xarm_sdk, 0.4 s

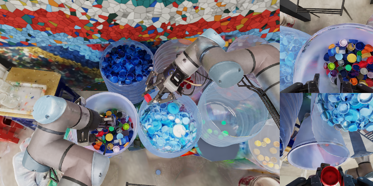R 533 -46 352, -25 74 -63, -95 -32 0, 34. L 487 127 270, -1 -38 -93, 13 92 -38, 38. Camera 299 41 1005, 37 -9 -92, -23 -97 0
right.set_servo_cartesian([532.8, -45.8, 352.4, 179.6, 51.0, -71.8])
right.set_gripper_position(332)
left.set_servo_cartesian([486.9, 127.1, 270.1, -157.8, 2.0, 172.9])
left.set_gripper_position(365)

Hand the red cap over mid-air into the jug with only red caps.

right.set_servo_cartesian([548.1, -72.0, 354.8, 180.1, 39.7, -71.4])
right.set_gripper_position(0)
left.set_servo_cartesian([486.4, 138.4, 242.5, -168.2, -1.8, 159.9])
left.set_gripper_position(368)
